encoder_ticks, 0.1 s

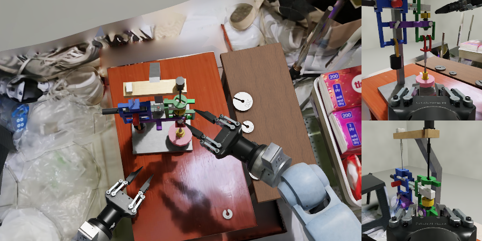R joints -76 56 18 113 22 -10 -22, 443 -65 273, 68 69 -25, 71 -70 0, 38. L joints 29 -36 73 -97 -38 -34 -28, 359 63 125, 71 -65 -26, -68 -73 -1, 32. Camera 108 6 1352, 30 -4 -95, -13 -99 0
1182,2685,2251,3336,2296,1938,1796,38,2378,1639,2879,945,1620,1659,1731,32

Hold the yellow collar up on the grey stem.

1188,2673,2257,3325,2308,1945,1774,38,2415,1577,2846,960,1632,1697,1648,32
